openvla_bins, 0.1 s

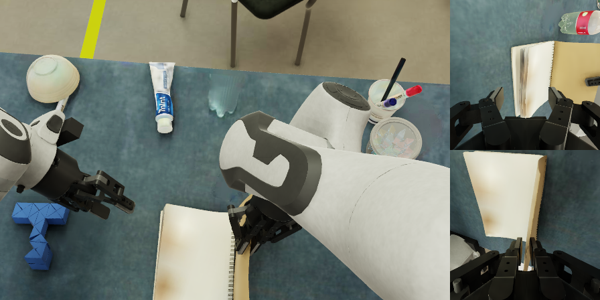R 38 157 889, -36 69 62, 92 17 35, 12. L -191 101 916, 62 50 60, 76 -22 -61, 59. Camera 1008, 0 -41 -91

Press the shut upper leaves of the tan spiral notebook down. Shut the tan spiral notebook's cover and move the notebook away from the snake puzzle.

128 128 128 128 128 127 36 127 126 127 128 127 129 179
